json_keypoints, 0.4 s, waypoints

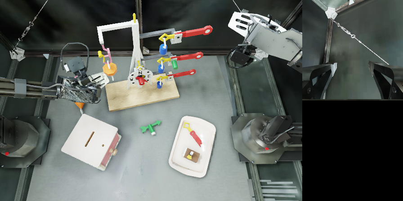R 308 -384 330, 72 -41 -55, 49 87 0, 62. L 219 212 88, 62 30 -72, -50 86 -7, 17. Camera -196 -27 821, 42 -2 -91, -2 -100 1
{"right": {"points": [221.4, -334.0, 396.6, 288.2, -419.1, 330.5, 328.5, -348.0, 330.1]}, "left": {"points": [144.3, 175.0, 174.4, 209.8, 227.5, 86.7, 228.2, 195.8, 89.1]}}

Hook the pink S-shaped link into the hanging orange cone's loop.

{"right": {"points": [221.6, -333.8, 396.4, 288.2, -419.2, 330.3, 328.7, -347.7, 329.9]}, "left": {"points": [82.0, 140.4, 165.1, 185.0, 184.3, 120.4, 191.1, 162.6, 118.9]}}
